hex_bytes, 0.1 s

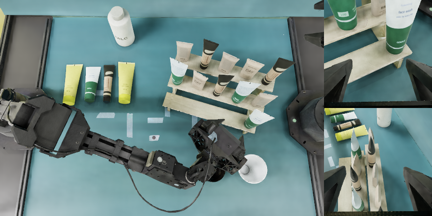R 257 374 258, -79 50 35, 41 0 91, 62. L 171 666 123, 64 46 62, 71 -3 -70, 60. Camera 778, -3 96 27, 100 3 0

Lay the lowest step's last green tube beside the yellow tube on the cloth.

80080080080080080000080A8308297EE84C83C07F
